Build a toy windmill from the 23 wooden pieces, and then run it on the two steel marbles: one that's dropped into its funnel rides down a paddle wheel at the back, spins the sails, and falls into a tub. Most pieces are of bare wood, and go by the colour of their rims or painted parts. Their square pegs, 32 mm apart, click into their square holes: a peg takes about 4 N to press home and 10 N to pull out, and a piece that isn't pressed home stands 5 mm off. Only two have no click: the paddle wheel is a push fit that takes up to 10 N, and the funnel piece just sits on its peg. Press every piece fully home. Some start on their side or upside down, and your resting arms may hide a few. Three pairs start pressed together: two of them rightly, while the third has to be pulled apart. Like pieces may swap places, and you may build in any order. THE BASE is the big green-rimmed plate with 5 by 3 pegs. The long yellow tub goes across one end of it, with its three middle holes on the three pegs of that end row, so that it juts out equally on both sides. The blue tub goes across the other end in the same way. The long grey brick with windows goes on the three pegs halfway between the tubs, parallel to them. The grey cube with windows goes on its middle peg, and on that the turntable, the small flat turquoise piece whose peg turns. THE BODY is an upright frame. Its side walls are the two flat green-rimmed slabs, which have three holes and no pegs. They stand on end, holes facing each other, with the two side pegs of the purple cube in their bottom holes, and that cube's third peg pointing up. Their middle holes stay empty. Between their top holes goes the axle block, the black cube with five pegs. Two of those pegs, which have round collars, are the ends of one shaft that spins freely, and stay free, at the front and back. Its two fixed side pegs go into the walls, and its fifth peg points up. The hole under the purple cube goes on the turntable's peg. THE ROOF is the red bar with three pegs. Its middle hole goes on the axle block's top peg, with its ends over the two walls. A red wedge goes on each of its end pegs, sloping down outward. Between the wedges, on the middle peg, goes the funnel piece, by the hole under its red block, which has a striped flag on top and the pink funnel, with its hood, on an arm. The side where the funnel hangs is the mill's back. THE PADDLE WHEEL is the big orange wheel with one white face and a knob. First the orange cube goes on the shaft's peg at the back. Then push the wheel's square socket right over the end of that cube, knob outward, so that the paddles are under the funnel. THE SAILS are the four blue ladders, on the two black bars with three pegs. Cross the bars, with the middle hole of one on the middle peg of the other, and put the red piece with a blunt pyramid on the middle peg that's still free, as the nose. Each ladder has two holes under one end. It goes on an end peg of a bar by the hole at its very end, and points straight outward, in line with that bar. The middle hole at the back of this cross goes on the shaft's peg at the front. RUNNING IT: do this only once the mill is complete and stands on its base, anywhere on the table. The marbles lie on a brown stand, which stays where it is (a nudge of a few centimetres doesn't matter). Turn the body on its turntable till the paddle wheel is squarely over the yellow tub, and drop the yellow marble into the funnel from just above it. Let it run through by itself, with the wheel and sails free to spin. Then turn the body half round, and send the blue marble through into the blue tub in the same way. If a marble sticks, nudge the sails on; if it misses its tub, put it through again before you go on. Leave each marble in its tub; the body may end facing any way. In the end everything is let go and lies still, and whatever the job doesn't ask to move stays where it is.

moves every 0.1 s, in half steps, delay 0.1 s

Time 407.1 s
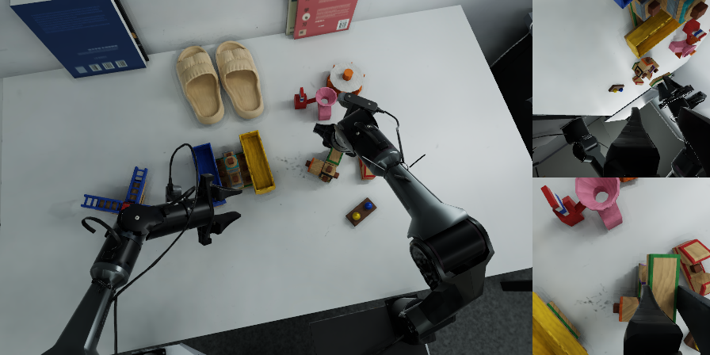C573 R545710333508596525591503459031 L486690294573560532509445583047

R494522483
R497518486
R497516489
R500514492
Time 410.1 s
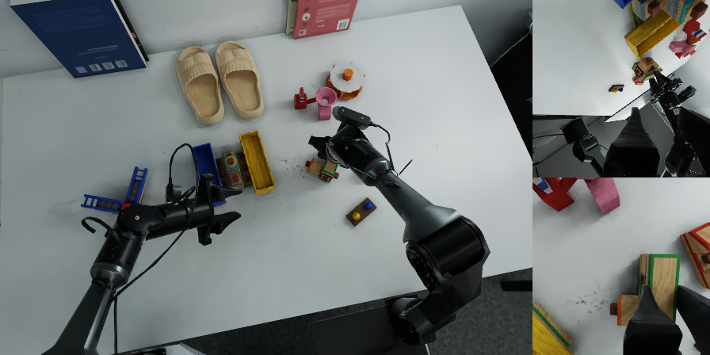C573 R544717330510596525591502458031 L486690294573560532509445583047

R509542478486504495490
R510548474483504495490
R512550473483504495490
R513552468481504494490
R514556467480504492490
R514556464479504494490
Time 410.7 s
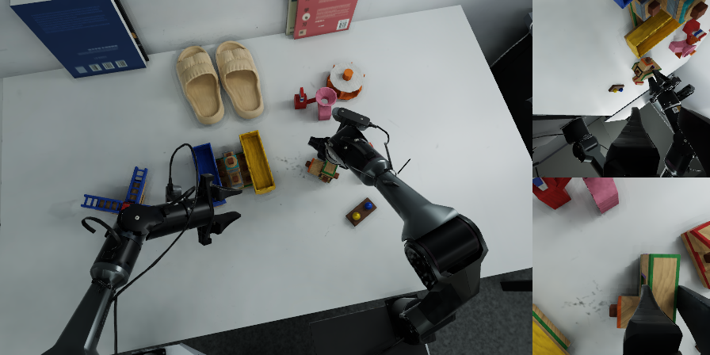C573 R544719329510596524590501457031 L486690294573560532509445583047

R516560463477504492490
R516560463479504494490
R514560464479504494490
R514558464479504494490
R514558464479504494490
R514558464479504494490
R514558464479504494490
R514558464479504494490
R514558464479504494490
R514558464480504492490
R516558465480504492490
R513556466479504494490
R514558464479504494490
R514558464479504494490
R514558464479504494490
R500500500500500500490
hold
R501510493
R503510491
R501502496497500500490
R500496500500500500490
R500496500500500500518
R500498500500500500518
R500498500500500500511
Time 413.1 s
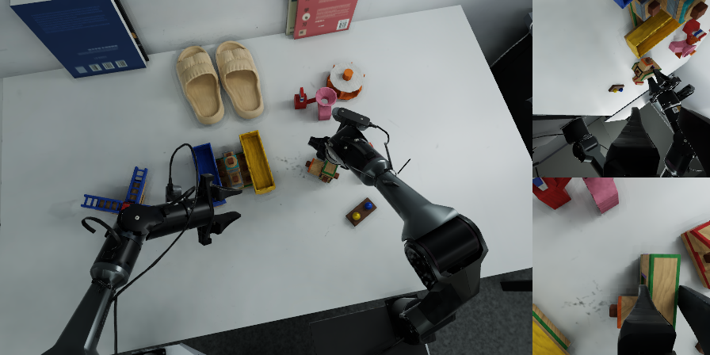C573 R544719329510596524590501457041 L486690294573560532509445583047

hold
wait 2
R497454492
R492410482
R495418485
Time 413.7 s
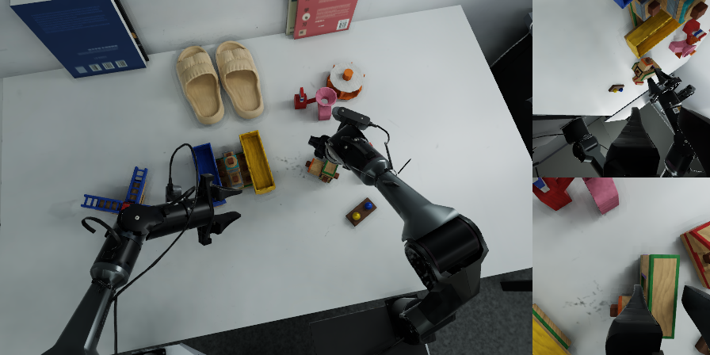C573 R544716329511596525590501457047 L486690294573560532509445583047

R495446487
R497480492
R494492495
R496492496
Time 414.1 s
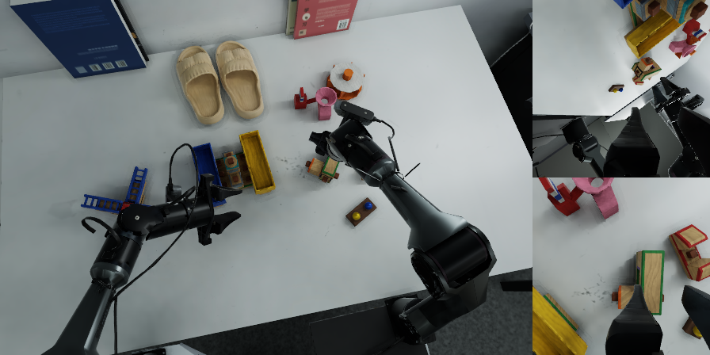C573 R543709328512596525590500457047 L486690294573560532509445583047

R496492496
R496492499
R496492499
R499494499
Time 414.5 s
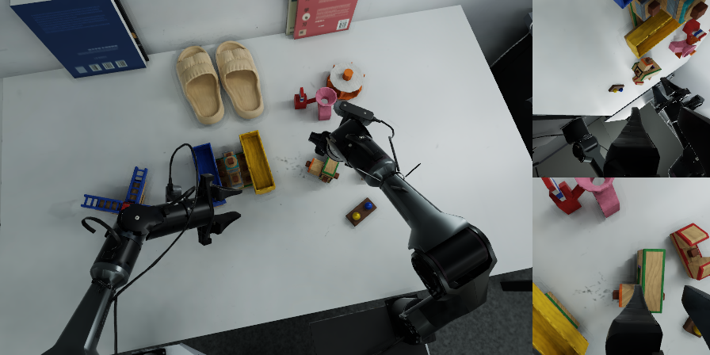C573 R543708328511596525590501457047 L486690294573560532509445583047

hold
hold
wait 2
R507514510508502494500
R515524516515504490500
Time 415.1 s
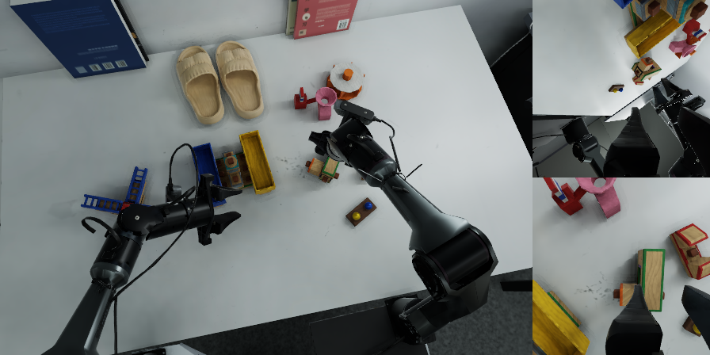C573 R543707328511596525590501457047 L486690294573560532509445583047

R519528521519506488500
R516524521518504489500
R511524518518502492506
R505524515517498494506
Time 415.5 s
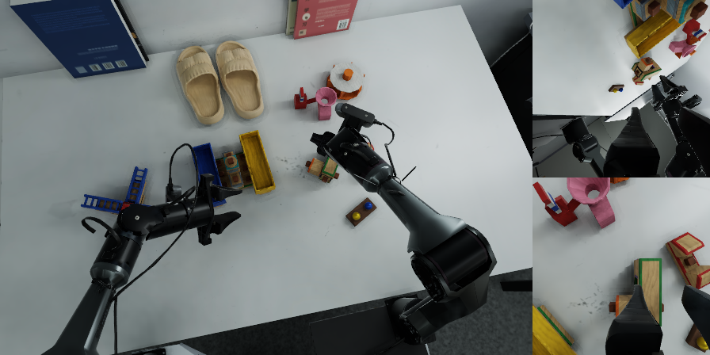C573 R545710330517593533589500455048 L486690294573560532509445583047

R502524513517498494500
R500522514517496494500
R500522514517496494500
R502522513515496495500
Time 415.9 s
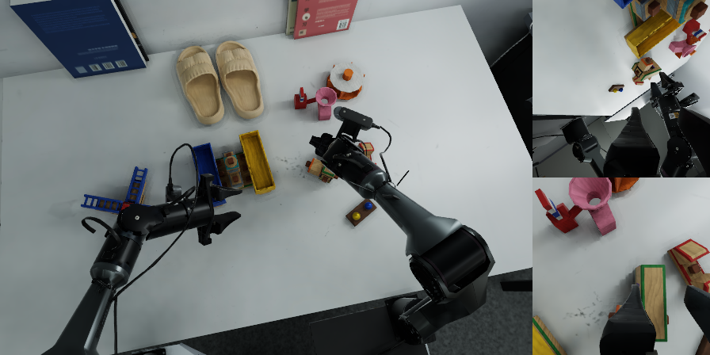C573 R546713332519589541590501456052 L486690294573560532509445583047

R500518508510498495500
R500512506
R500512503
R501512501
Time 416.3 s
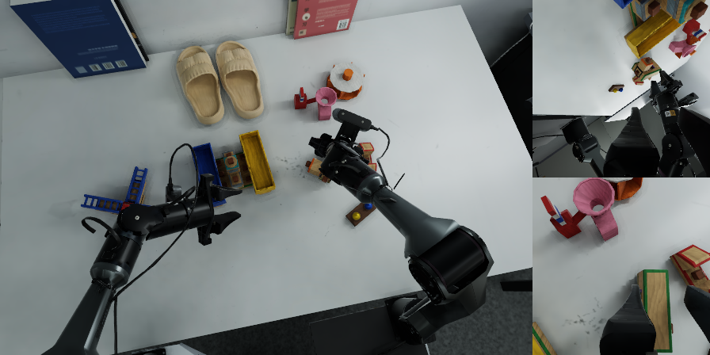C573 R546714333520587546590502457052 L486690294573560532509445583047

R501512501
R501512501
R500512500
R501510499
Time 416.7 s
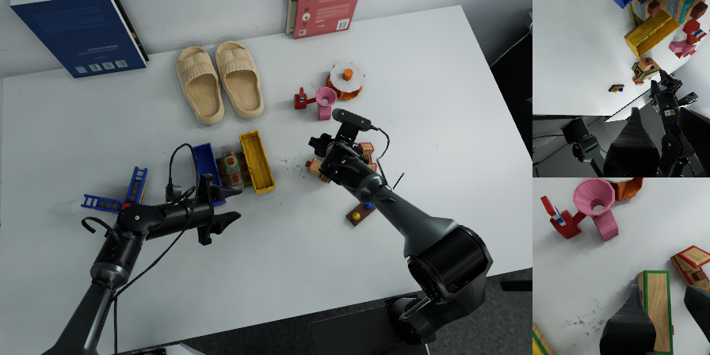C573 R546715333521586546590501457052 L486690294573560532509445583047

R500506500
hold
hold
hold
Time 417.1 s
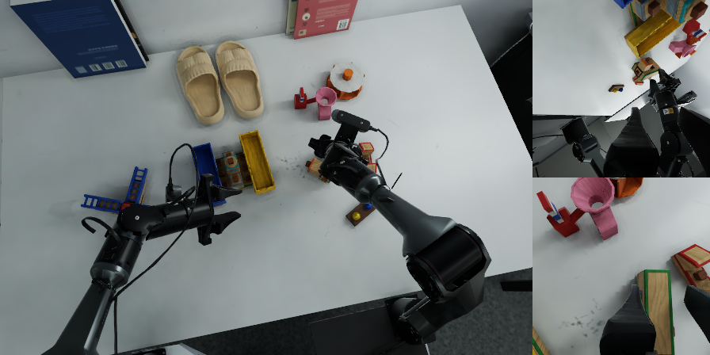C573 R546716333521586546590501457052 L486690294573560532509445583047

hold
R504518507
R508540515
R508548515
R510544515
R512534514
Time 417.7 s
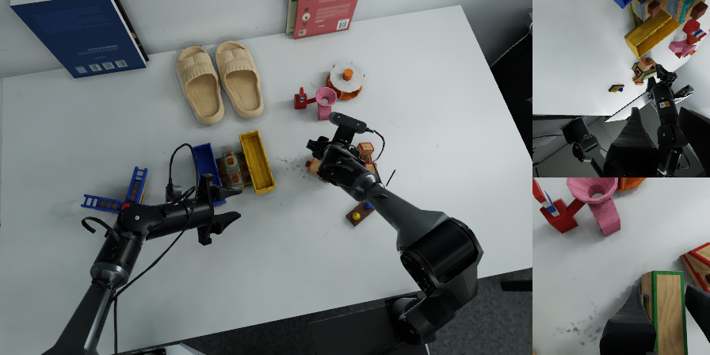C573 R546721334520586546591501459052 L486690294573560532509445583047

R510528512
R509518508
R509508505
R509502503501502501465
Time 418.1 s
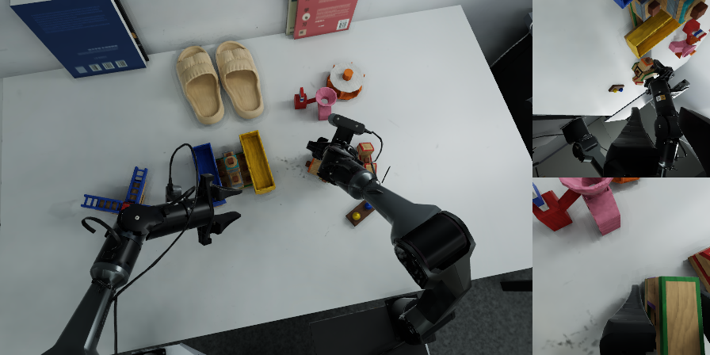C573 R546726336520586546591501459052 L486690294573560532509445583047

R509500503501502501465
R509500503500502500479
R507498501499502501487
R507498501500502500487
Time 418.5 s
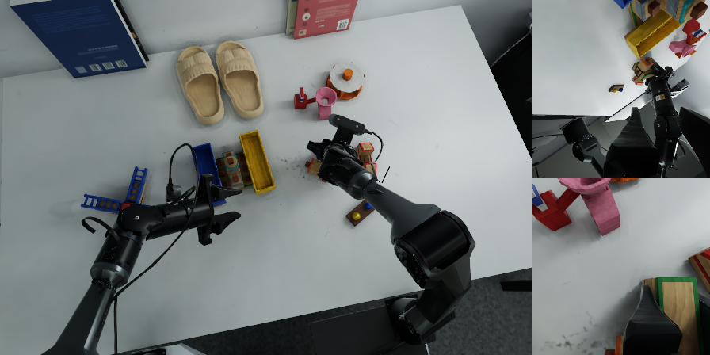C573 R546726336520586546591501459031 L486690294573560532509445583047

R507498501500502500487
R506480500
R506462500
R500446500
R496434502
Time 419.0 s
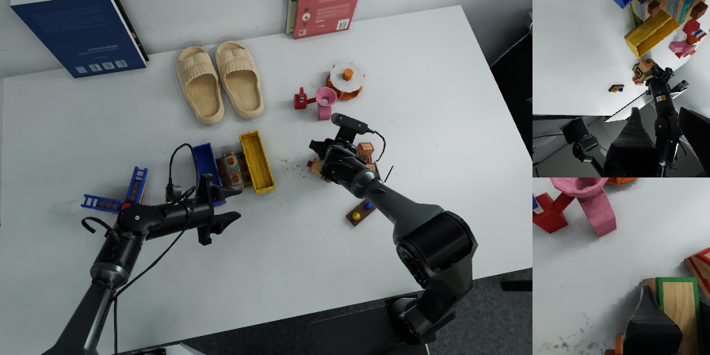C573 R548725336520587545591500458031 L486690294573560532509445583047

R494446503
R494464500
R494480500
R494484500
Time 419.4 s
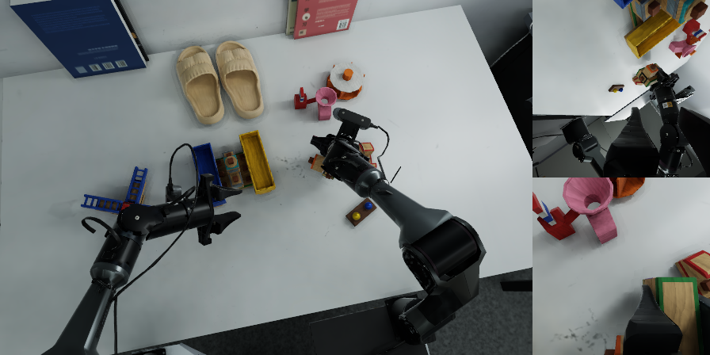C573 R548719336520587546591501458031 L486690294573560532509445583047

R493482502
R493484502
R493484502
R494490500
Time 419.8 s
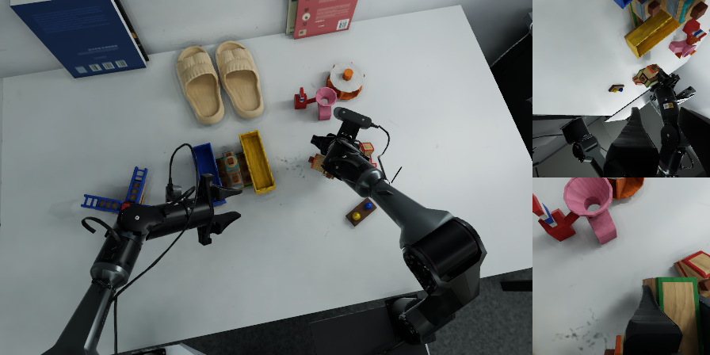C573 R548718336521587546591501458031 L486690294573560532509445583047

R494494500
R497498500
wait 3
R489498500500486492490 L477500498509504511500
R482498502498472485490 L456498497521506522500
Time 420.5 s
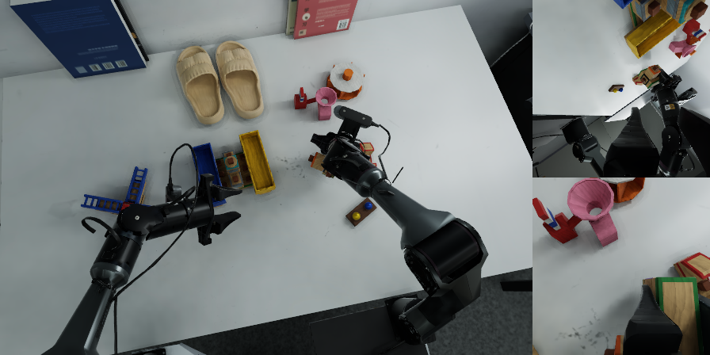C573 R548717336520586546591501458031 L486690294573560532509445583047

R475496504498460476490 L439496495528508532500
R475494507498456473490 L432496494532510536500
R476494508499456472490 L428498493531510537500
R479498508498456470490 L428498493530510539500
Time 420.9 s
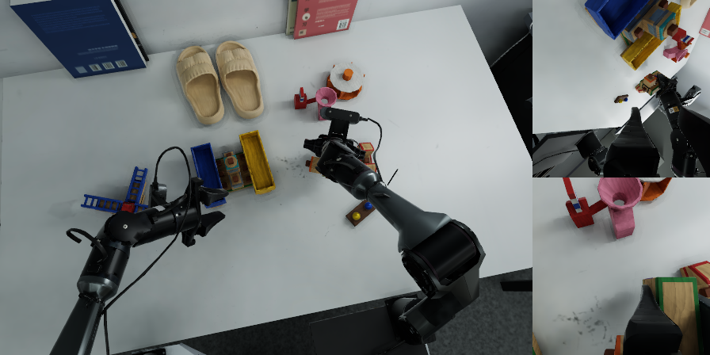C573 R543716336519585549597492477031 L477688293565566539522436573047

R480500506499456469490 L426496491530508539500
R479500505497456468490 L426496491528508540500
R479500505499456469490 L426496491527508542500
R478500506499456469490 L426494491527508542500
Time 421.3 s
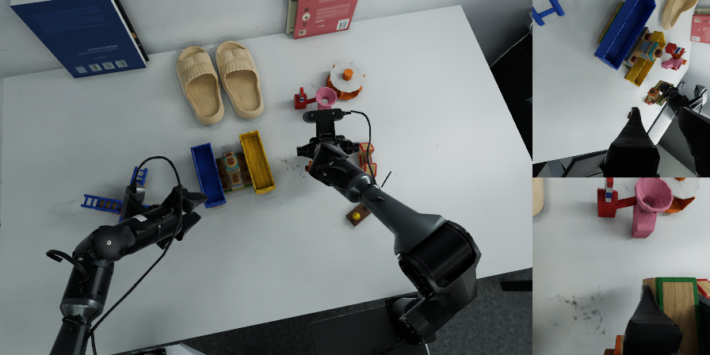C573 R539714337518583553597477501031 L465687292553571547539431561047

R478500506499456469490 L426492488526508543500
R475500507499456469490 L425492487524508544500
R473500508500456467490 L426490486523508543500
R472500507500458467490 L426490486521508545500
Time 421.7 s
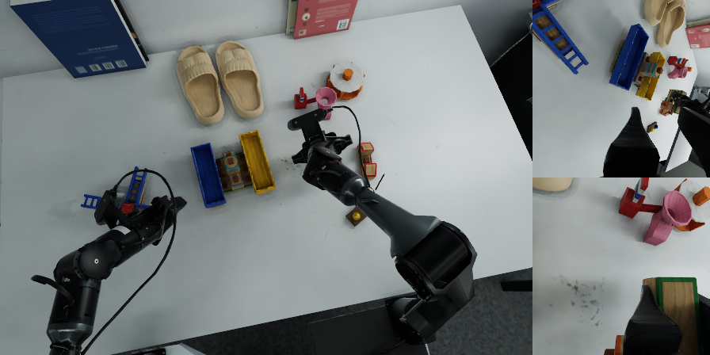C573 R535713337518581557590463524031 L454685290539574555557434549047

R472500507500458467490 L426488486520508546500
R473498505500458467490 L426486483520508546500
R475498504502458466490 L424484481519506547500
R475498504502458466490 L429484480517506546500
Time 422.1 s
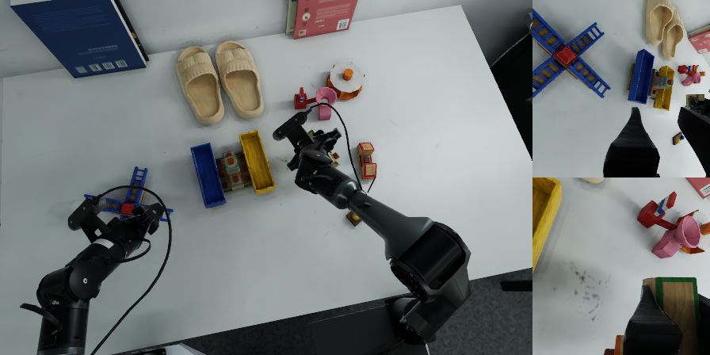C573 R530712337516578561575450544031 L442683287523575562573445539047

R485502505501472476490 L451490488511504532500
R483502506501472476490 L473496494506502520500
R479500505502468472490 L487500499503500508500
R475498504502462466490 L493500502
